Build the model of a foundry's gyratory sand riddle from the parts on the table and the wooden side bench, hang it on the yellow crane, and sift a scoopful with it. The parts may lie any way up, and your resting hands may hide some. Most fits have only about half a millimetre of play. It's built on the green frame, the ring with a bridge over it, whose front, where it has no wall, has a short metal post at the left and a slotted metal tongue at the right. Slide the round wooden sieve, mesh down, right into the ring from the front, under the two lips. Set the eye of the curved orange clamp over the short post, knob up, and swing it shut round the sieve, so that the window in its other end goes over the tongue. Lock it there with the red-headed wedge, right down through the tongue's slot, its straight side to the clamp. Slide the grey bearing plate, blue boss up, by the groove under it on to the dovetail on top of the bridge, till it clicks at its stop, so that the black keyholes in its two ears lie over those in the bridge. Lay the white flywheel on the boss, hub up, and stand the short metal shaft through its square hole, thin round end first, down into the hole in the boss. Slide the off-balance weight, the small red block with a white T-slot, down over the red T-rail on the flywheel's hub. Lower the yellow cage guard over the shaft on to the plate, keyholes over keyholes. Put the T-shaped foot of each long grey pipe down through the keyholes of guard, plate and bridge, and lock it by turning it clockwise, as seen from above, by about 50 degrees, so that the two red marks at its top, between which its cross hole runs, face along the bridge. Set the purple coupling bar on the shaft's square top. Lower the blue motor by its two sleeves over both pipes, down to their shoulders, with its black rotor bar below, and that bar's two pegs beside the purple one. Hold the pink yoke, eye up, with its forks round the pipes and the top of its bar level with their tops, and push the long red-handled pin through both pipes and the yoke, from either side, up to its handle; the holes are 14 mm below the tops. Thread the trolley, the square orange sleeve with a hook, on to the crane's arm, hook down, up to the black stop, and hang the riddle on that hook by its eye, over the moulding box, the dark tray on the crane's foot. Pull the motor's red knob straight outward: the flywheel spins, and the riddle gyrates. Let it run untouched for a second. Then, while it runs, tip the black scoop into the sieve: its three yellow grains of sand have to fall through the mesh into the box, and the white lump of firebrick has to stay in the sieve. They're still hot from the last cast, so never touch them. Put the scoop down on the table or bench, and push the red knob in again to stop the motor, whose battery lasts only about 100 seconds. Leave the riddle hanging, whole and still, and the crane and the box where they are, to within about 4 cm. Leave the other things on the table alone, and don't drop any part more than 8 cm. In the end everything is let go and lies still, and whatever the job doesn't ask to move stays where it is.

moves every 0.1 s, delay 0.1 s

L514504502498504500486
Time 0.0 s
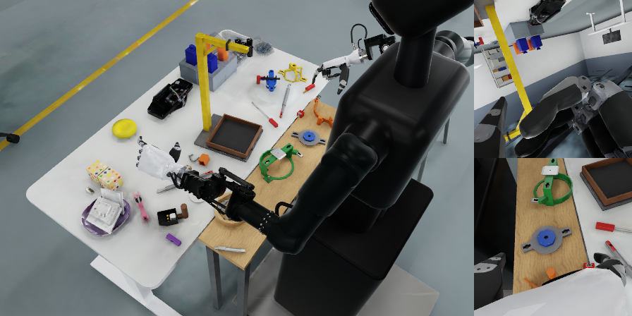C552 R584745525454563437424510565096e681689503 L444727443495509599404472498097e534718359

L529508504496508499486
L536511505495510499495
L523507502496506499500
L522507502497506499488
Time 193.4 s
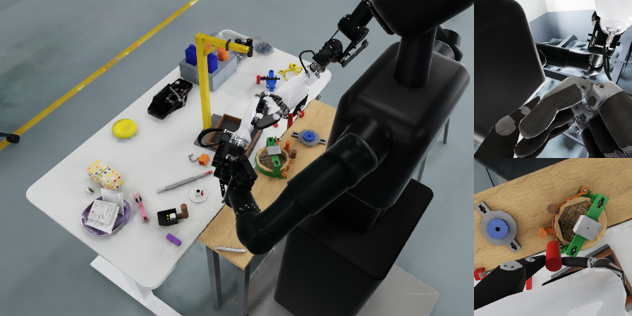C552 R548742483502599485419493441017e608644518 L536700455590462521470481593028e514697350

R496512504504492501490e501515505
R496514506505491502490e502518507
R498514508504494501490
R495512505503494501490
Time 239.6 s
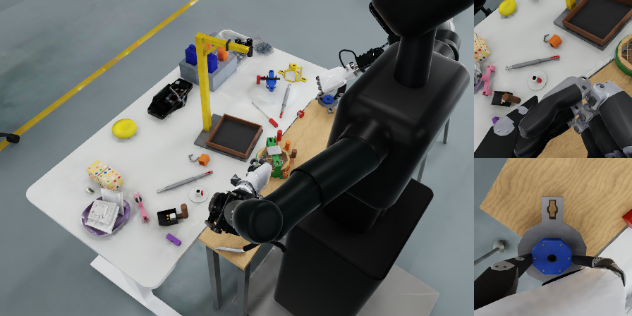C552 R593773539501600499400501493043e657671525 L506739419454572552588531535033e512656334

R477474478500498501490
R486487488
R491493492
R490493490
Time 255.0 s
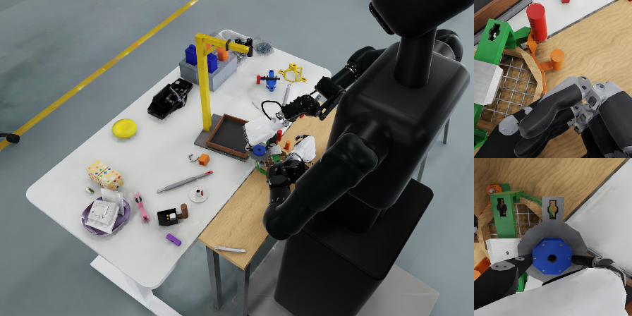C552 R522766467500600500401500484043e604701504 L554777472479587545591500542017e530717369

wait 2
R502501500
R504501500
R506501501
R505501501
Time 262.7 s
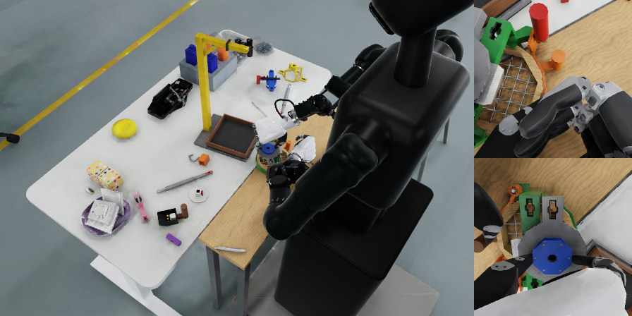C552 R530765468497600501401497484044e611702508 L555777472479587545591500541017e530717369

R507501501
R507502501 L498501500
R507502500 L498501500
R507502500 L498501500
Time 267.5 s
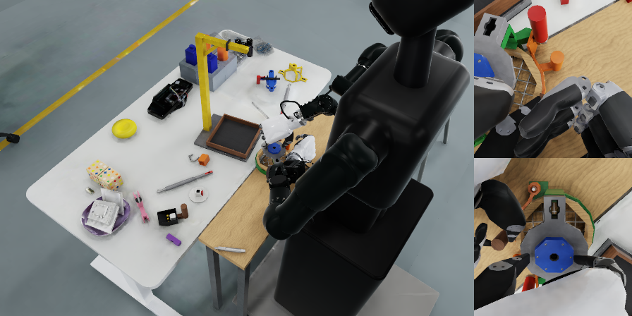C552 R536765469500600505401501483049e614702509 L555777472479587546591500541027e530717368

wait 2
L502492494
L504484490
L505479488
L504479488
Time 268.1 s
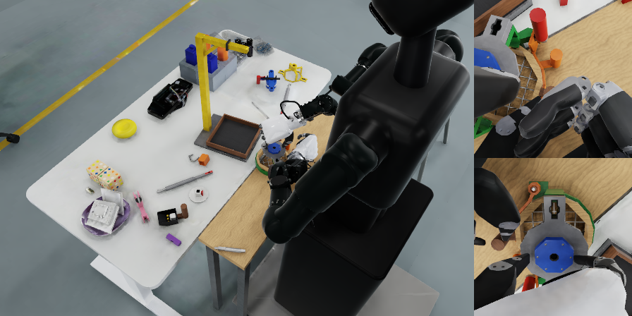C552 R536765469500600505401501483050e614702509 L556773470479587545591500541027e530716366

L502488492e506501487
L500496497e508503494
hold
hold
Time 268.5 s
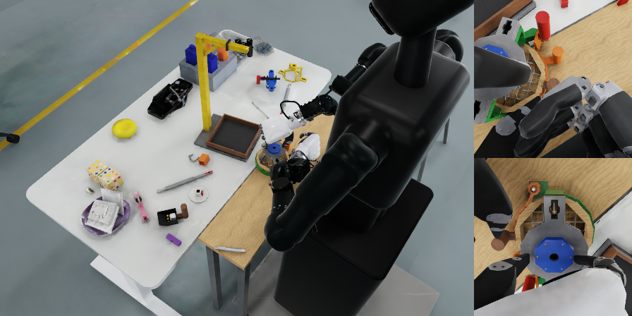C552 R536765469500600505401501483050e614702509 L556769467479587545591501542027e531716361

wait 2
R500496500
R500492500
R500489500
R500489500
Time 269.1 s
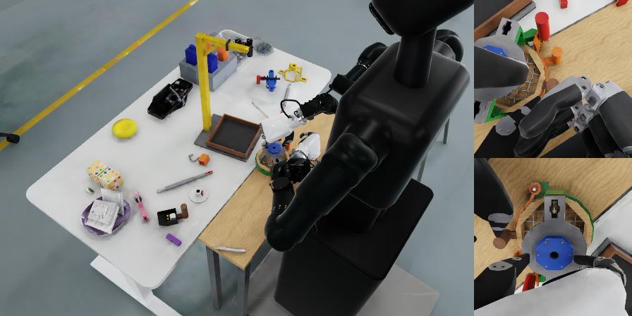C552 R536763469500600505401501483050e614702510 L557769467479587545591500542027e531716361

R500489500
R500489500
R500489500e503504498
R499488500e503504498
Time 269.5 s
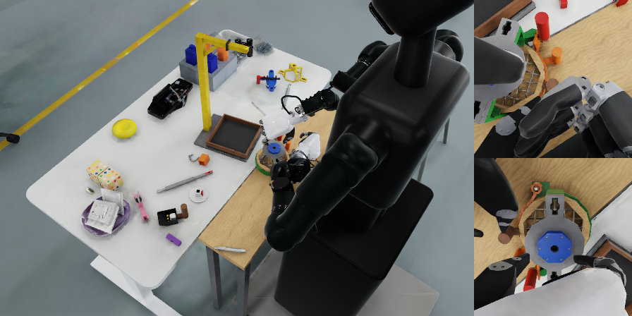C552 R536759469499600505401500483050e614701510 L557769467479587545591500542027e531716361

R503492499
R502491501
R503491509500501499500
R504490514500502499500
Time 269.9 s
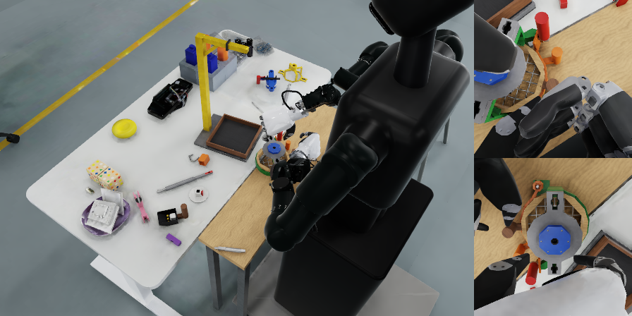C552 R536755470500600504401501484050e615701511 L557769467479587545591500542027e531716361

R504490517500503499500
R505490518
R508485525501503499500
R510480533501505499500e518490513
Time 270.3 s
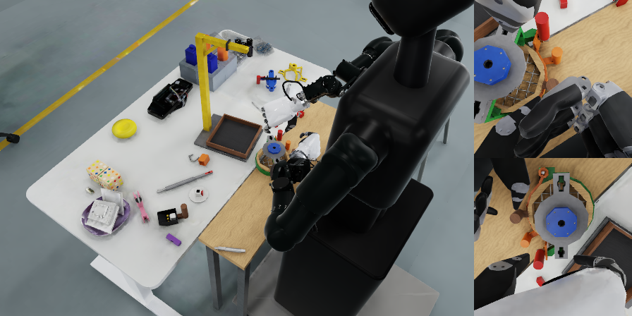C552 R538751477501600504401502487050e618698514 L557769467479587545591500542027e531716361

R508484528501504499500e515493510
R509493518500503499500
R507494512
R506494512500502499500
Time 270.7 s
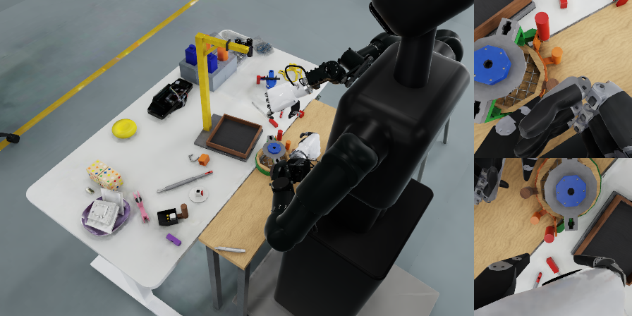C552 R541745486502600505400503492050e623695518 L557769467479587545591500542027e531716361

R506493513
R505492513501502500500
R505492514
R504494511500502500500
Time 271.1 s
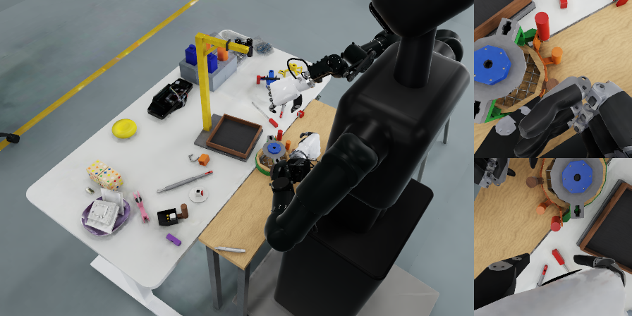C552 R543742491503600505400503494050e626693520 L557769467479587545591500542027e531716361

R505494512
R506494512500502499500e506487507
R507494513501502500500e506486507
R505492515502502501500
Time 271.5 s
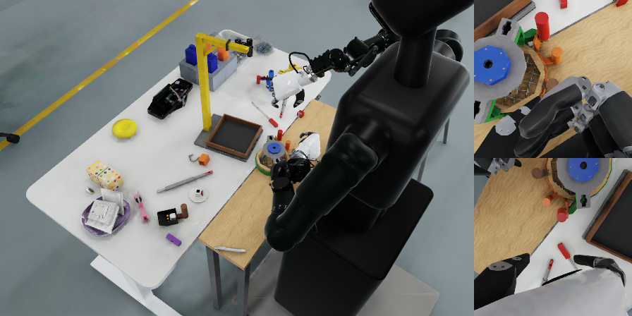C552 R545740495504600505400504496050e629689522 L557769467479587545591500542027e531716361

R506494514
R506494513500502500500
R506494513501503500500
R506495512
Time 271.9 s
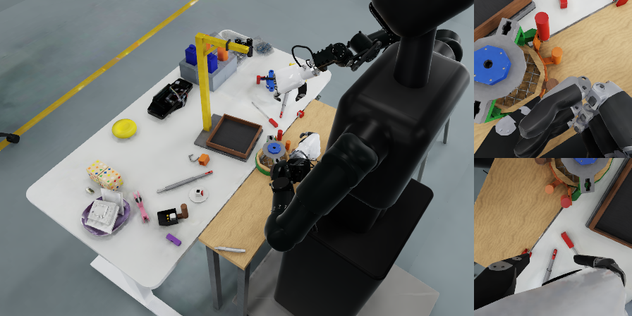C552 R547737501503600506400503499050e632686524 L557769467479587545591500542027e531716361

R506497510
R506497509500502500500
R506496509e506489504
R506498508e506488504
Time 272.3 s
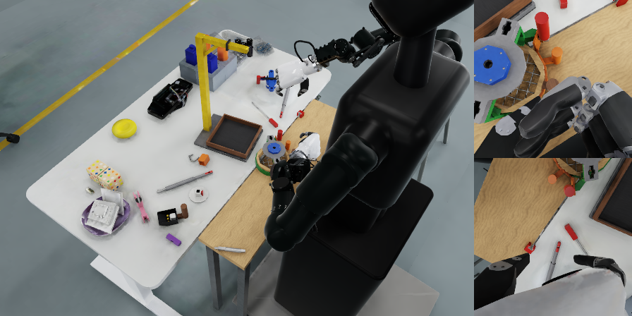C552 R549736504504600506400504501050e635684525 L557769467479587545591500542027e531716361

R504495509502501501500
R504497507
R504499505
R504500505500501499500
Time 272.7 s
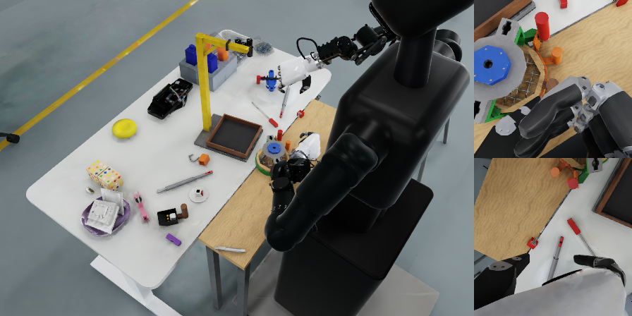C552 R551735507503600508400503502050e637680526 L557769467479587545591500542027e531716361

R504500505
R504499505
R503498505500501500500
R503498504
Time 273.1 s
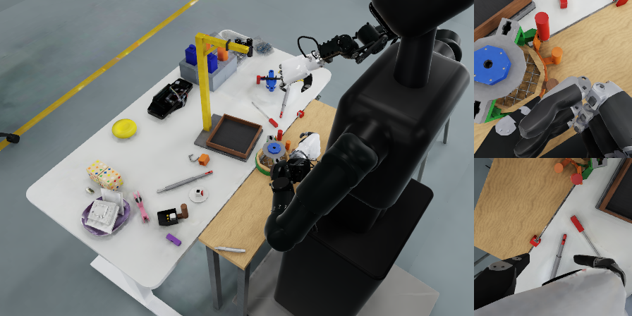C552 R552735509504600508400504503050e639679526 L557769467479587545591500542027e531716361

R503499503
R503499503500501500500
R503499504
R504500503e503493501
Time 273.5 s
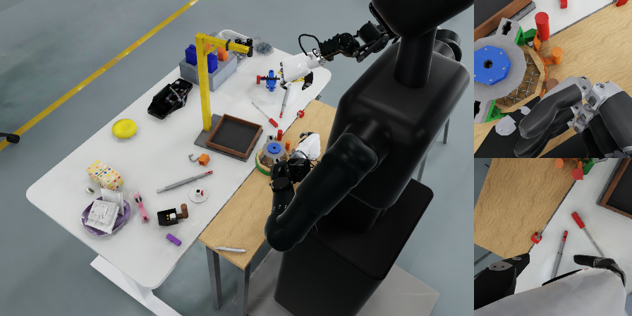C552 R553734510504600508400503504050e640678526 L557769467479587545591500542027e531716361

R503500503e503493501
R502497505501501501500
R502497504
R502499502
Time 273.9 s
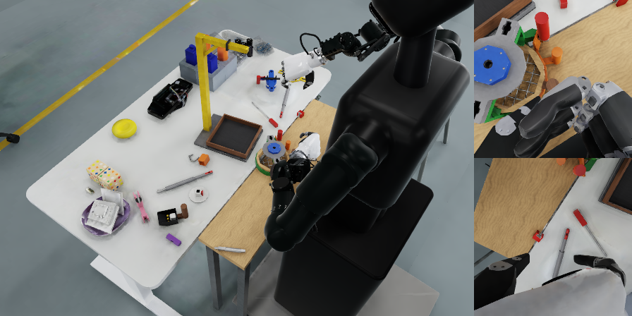C552 R554734512504600508400503505050e641677527 L557769467479587545591500542028e531716361

hold
hold
hold
L506486514507500496500
L512471528513501491500
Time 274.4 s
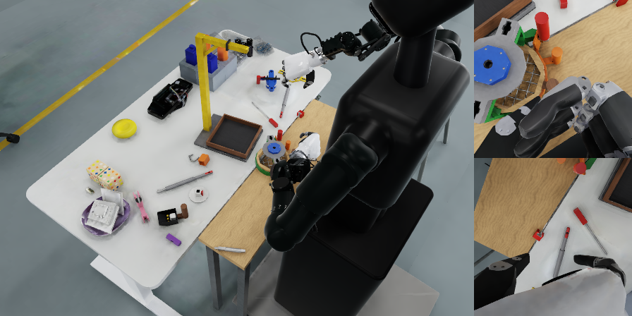C552 R554734512503600508400503505050e642676527 L557768468480586547591499541028e531716362

L505466534515499490500
L495466534515496491500
L480479524510492496500
L468491514505490500500
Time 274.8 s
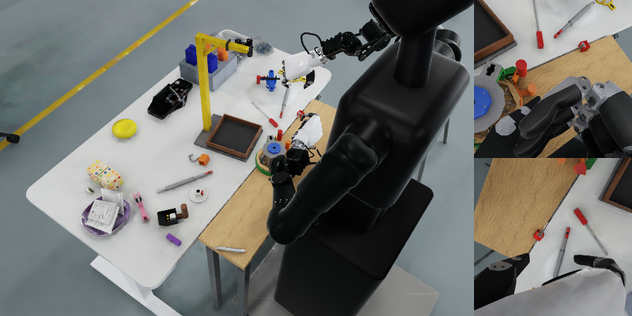C552 R554734512503600508400503505050e642676527 L558755481488577563588479542028e533718367

L463496509503489500500
L463497506502489501500
L462499503501489502500
L461500502501489503500
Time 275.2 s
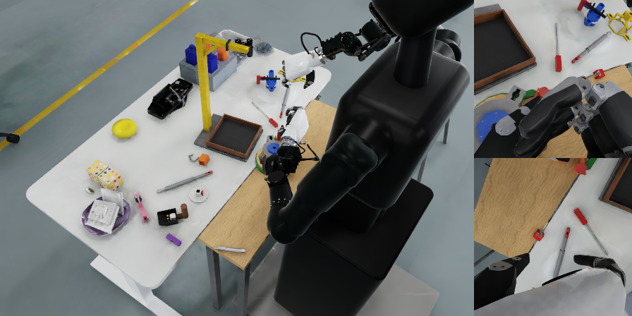C552 R554734512503600508400503505050e642676527 L544752484479574564581477554028e533718367

L476501500501494502500
L476500499501494502500
L467499498501491502500
L460499498501489503500e504502497
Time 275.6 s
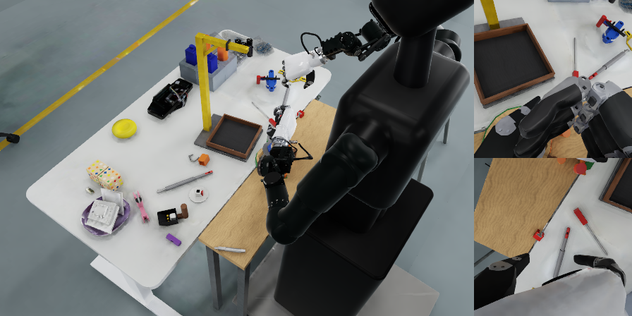C552 R554734512503600508400503505050e642676527 L533752485470572563576478562028e532718367

L476500498500493502500e506502498
L478501496500493501500
L470501494500491501500
L462502493500489502500
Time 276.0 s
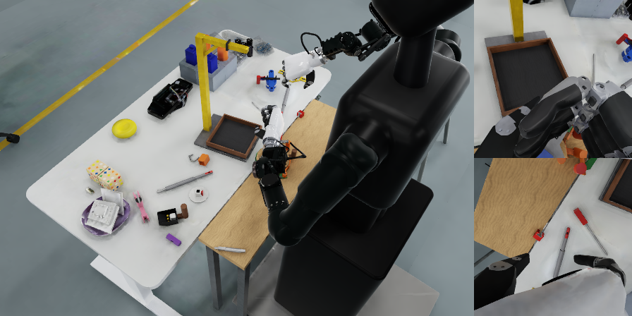C552 R554734512503600508400503505050e642676527 L522751484461571559568479570028e534718366

L476502495500493502500
L479506490500492501500
L472510485499489501500e510504494
L467513481498488501500e511504494
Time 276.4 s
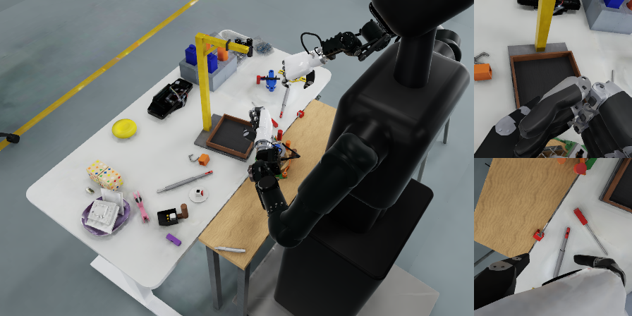C552 R554734512503600508400503505050e642676527 L511752480453570554559480578028e534719364

L481508489499493500500
L484510487498493500500
L480513481498490500500
L476517476497488500500
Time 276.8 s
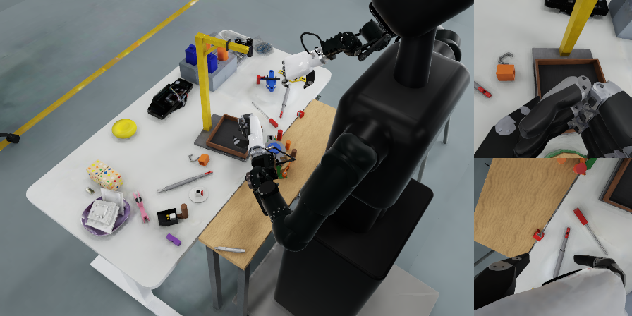C552 R554734512503600508400503505050e642676527 L502756475446571546549482585028e537720362

L484512484498493500500
L485511483498493501500
L481513477497491501500
L479518471496489501500
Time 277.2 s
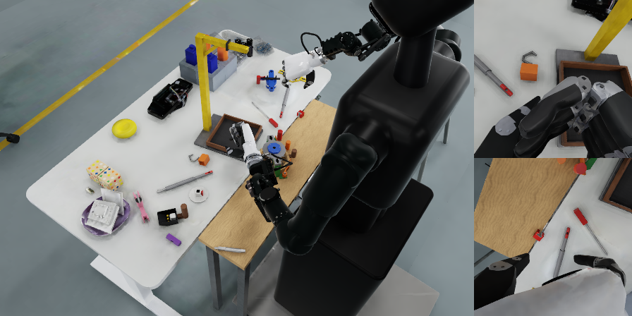C552 R554734512503600508400503505050e642676527 L495761467441572537539485591028e540720360

L486511482498493501500
L488511481497493500500
L483512475497491501500
L481515470496490501500
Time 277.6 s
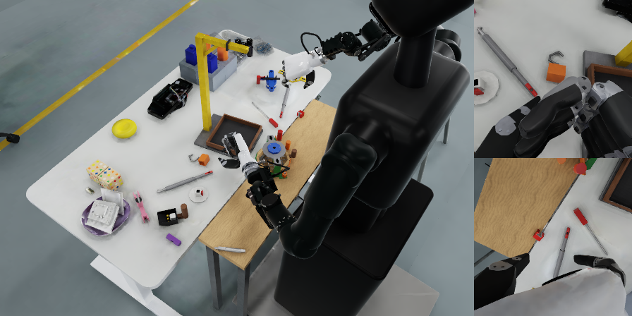C552 R554734512503600508400503505050e642676527 L489766459437572527528489595028e542720358

L488510480497494501500
L489509480498494502500
L486511473497492502500
L485514469496491501500
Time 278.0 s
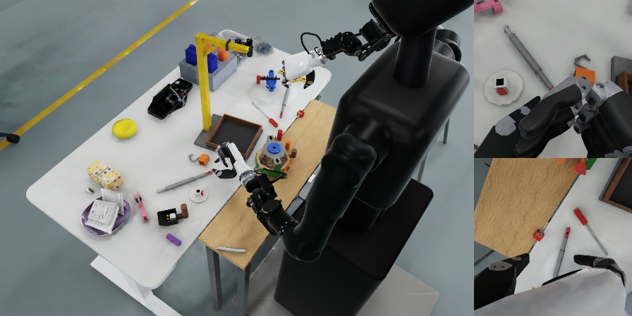C552 R554734512503600508400503505050e642676527 L484770450433572518518492598028e544720355

L490508479497494501500
L492506483497495502500
L492506483498495502500
L492506483498495501500
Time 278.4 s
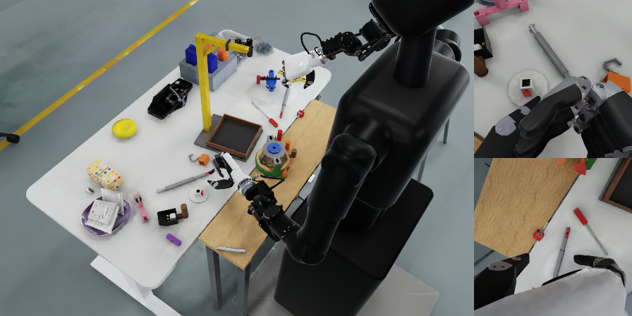C552 R554734512503600508400503505050e642676527 L481774441431572509509496600028e545720353

L493506486498496501500
L494504489498497501500
L495503490498497501500
L496503491
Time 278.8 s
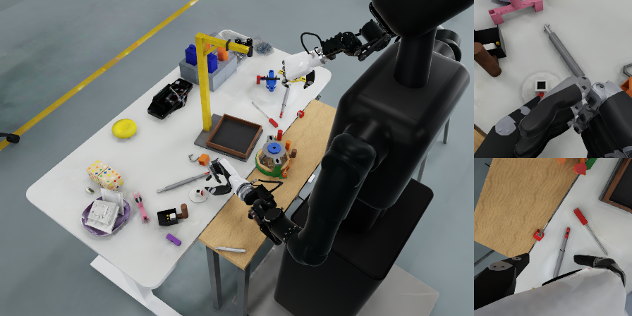C552 R554734512503600508400503505050e642676527 L478776437430571504504499600028e546720353

L496503492499498501500
L496503492
L496502492499498501500
L497501495
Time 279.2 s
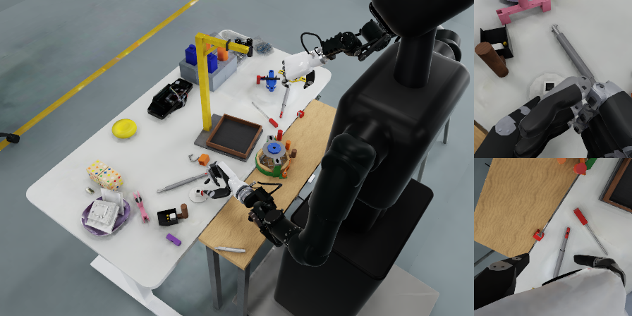C552 R554734512503600508400503505050e642676527 L477777434429571501502500600028e547720352

L498500497
L498500498
L499500498
L499500498
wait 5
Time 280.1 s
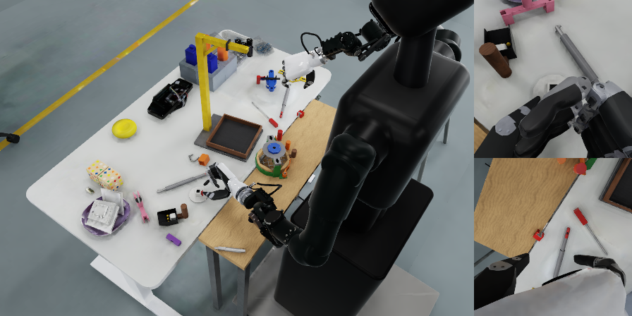C552 R554734512503600508400503505050e642676527 L477777433429570500501500600028e547720352

hold
L496504500
L492507500
L491508502
L491508502501499499500
L491508502
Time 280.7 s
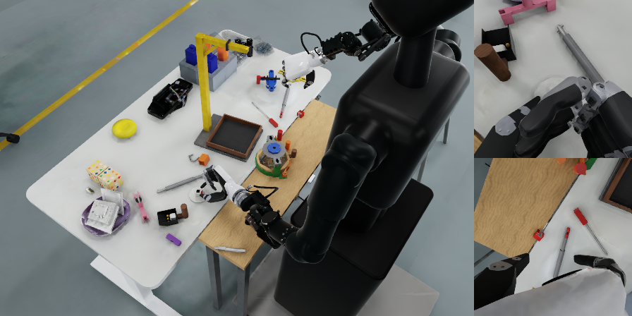C552 R554734512503600508400503505050e642676527 L474780432429570500500501600028e545720354

L491508503
L495505503500500500470
L499501503500500500470
L501499502500500500486
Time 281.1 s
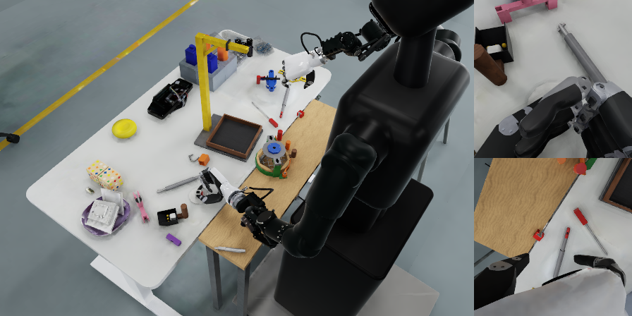C552 R554734512503600508400503505050e642676527 L471783432429570499500501600018e543720357

L501500502500500500486
L501500502501501500486
L501490502
L501481502
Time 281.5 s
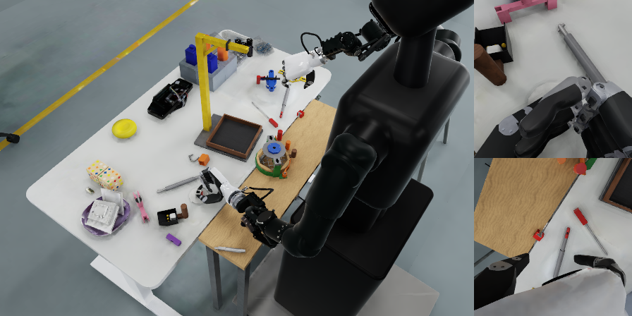C552 R554734512503600508400503505050e642676527 L471782433429570500500500600018e543720357

L499475500
L499474499
L499484499
L500495499
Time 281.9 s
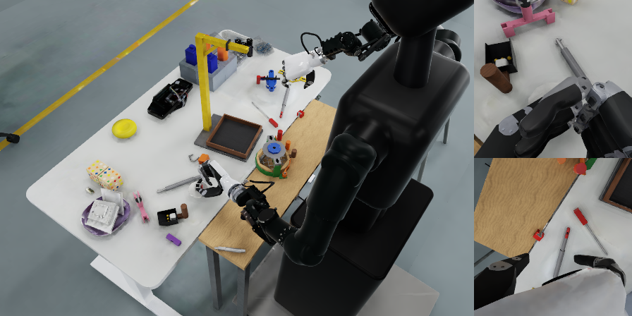C552 R554734512503600508400503505050e642676527 L471773433429570500500500600018e544719352

hold
hold
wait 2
L506492505496504506490
L512485509493509512490
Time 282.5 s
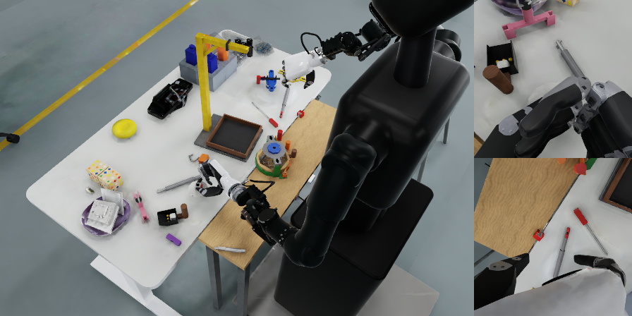C552 R554734512503600508400503505050e642676527 L471772433428569500501501600018e544718351

L515483512493511513490
L514483511493510514490
L514482512493509515490
L514483512493509515490
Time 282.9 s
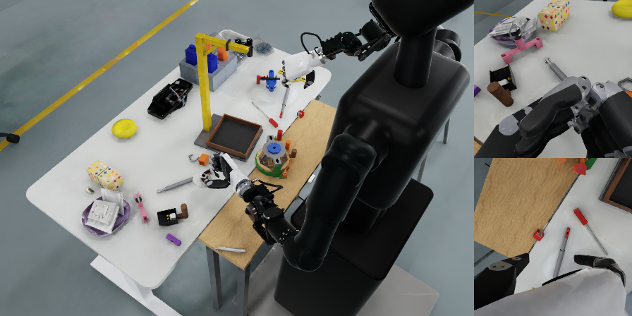C552 R554734512503600508400503505051e642676527 L476765437415553504514514598018e543717348

L514483512493509515490
L514483512493509515490
L513483512493509515490
L513483512494508516490e499499499
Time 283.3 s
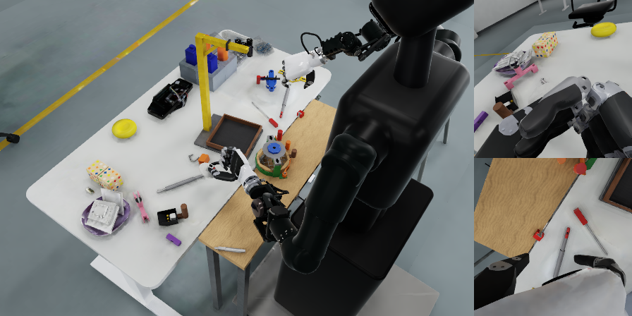C552 R554734512503600508400503505051e642676527 L482758442407534511521528594018e541716347

L513483512495508516490e501500500
L513485512495507515490
L513485511495507516490
L512484511495507517490
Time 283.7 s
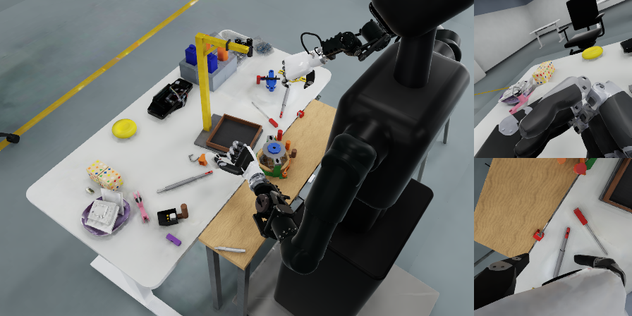C552 R554734512503600508400503505051e642676527 L487751447403512520523541588018e540715346

L512485511495507517490
L511485511496507517490
L511486510496507517490
L511487510496506518490
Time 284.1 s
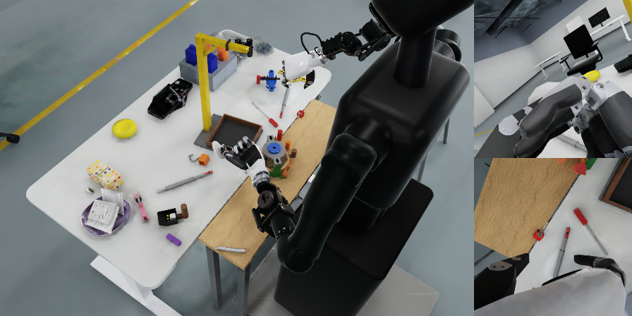C552 R554734512503600508400503505051e642676527 L492744451405489530520553583018e537714347

L510488509496506518490
L510488509496506517490
L510488509497506518490
L510488509498507518490
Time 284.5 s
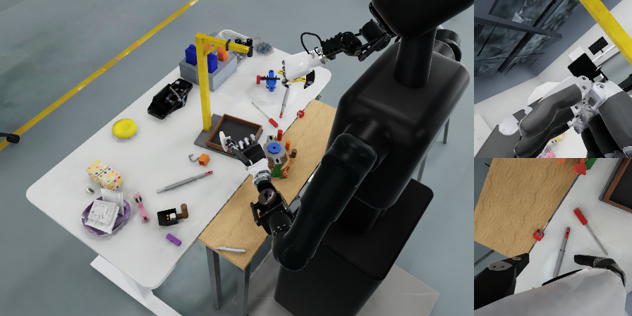C552 R554734512503600508400503505051e642676527 L497738455414467539512561578018e534713348

L509490508497506518490
L508490508497506518490e497500503
L508491508498506517490
L508491508499506517490
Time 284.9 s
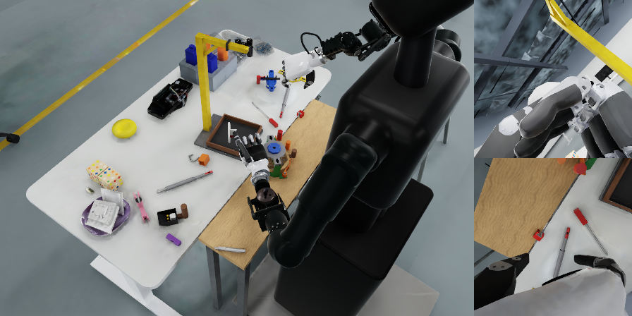C552 R554734512503600508400503505051e642676527 L501734459430447549502566575018e532713349

L509491508499506518490
L508491508499506518490
L507492507499506518490
L506492507499506518490
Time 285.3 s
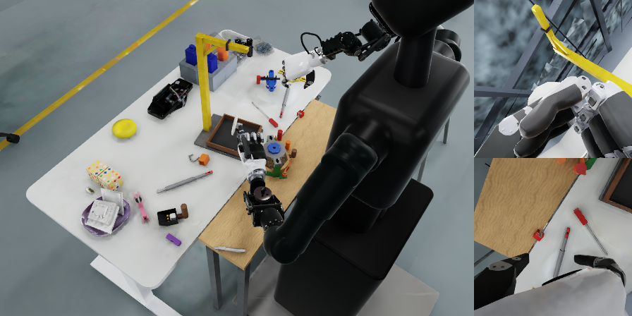C552 R554734512503600508400503505051e642676527 L505730462451432555492566574018e529712351

L506494506499506518490
L506494506500506518490
L506494506500506518490
L506494506500506518490
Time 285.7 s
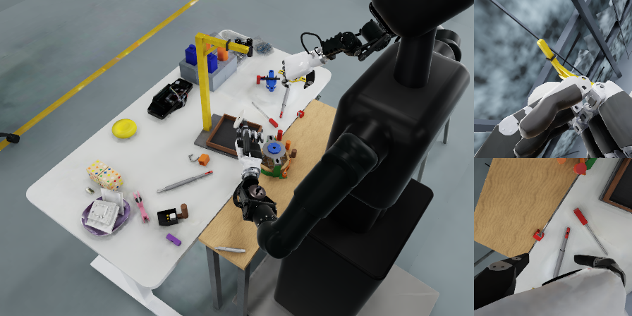C552 R554734512503600508400503505051e642676527 L509727464476423559481563575018e526711354

L505495505500507518490
L505495505500507518490
L505496505500506518490
L505496505500507518490
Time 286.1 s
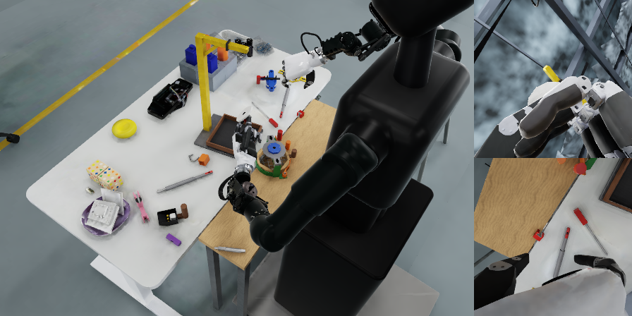C552 R554734512503600508400503505051e642676527 L512725466503420560473557577018e522709357

L504496504500507517490
L503496504500507518490
L504498504500507518490
L504497504501507517490
